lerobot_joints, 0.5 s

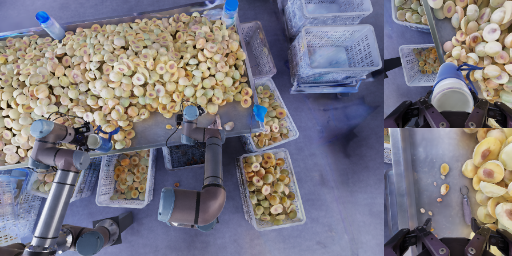R joints 73 -75 111 -132 -88 83, 571 -331 87, 11 0 -99, 98 -15 10, 87. L joints 71 -86 94 -98 -104 89, 510 200 281, -8 -24 -97, 95 -30 0, 83. Camera 248 -282 1354, 21 -4 -98, -19 -98 0
{"right_j1.pos": 72.8, "right_j2.pos": -74.8, "right_j3.pos": 111.2, "right_j4.pos": -132.3, "right_j5.pos": -88.0, "right_j6.pos": 82.6, "right_grip.pos": 100, "left_j1.pos": 70.8, "left_j2.pos": -86.5, "left_j3.pos": 94.0, "left_j4.pos": -98.1, "left_j5.pos": -104.2, "left_j6.pos": 88.7, "left_grip.pos": 95}

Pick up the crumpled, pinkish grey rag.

{"right_j1.pos": 70.8, "right_j2.pos": -74.6, "right_j3.pos": 110.8, "right_j4.pos": -131.3, "right_j5.pos": -88.3, "right_j6.pos": 91.3, "right_grip.pos": 100, "left_j1.pos": 70.8, "left_j2.pos": -86.5, "left_j3.pos": 94.0, "left_j4.pos": -98.1, "left_j5.pos": -104.2, "left_j6.pos": 88.7, "left_grip.pos": 49}
